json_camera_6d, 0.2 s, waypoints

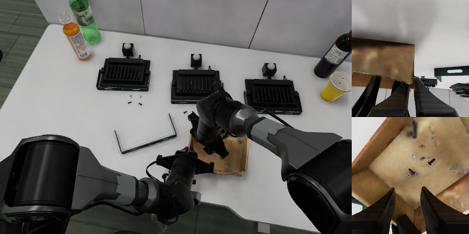R 83 78 699, 0 44 90, 58 73 -36, 35. L 36 98 685, 18 -32 93, -98 -12 15, 6. Camera 705, 0 -45 -89
{"right": {"position": [0.083, 0.078, 0.699], "rotation": [0.817, -0.517, 0.254, 0.576, 0.733, -0.362], "gripper": 0.035}, "left": {"position": [0.036, 0.098, 0.685], "rotation": [-0.061, 0.940, 0.337, -0.981, -0.118, 0.153], "gripper": 0.006}}

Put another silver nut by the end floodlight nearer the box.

{"right": {"position": [0.084, 0.079, 0.699], "rotation": [0.818, -0.515, 0.257, 0.575, 0.732, -0.365], "gripper": 0.036}, "left": {"position": [0.036, 0.098, 0.685], "rotation": [-0.061, 0.940, 0.337, -0.981, -0.118, 0.153], "gripper": 0.003}}
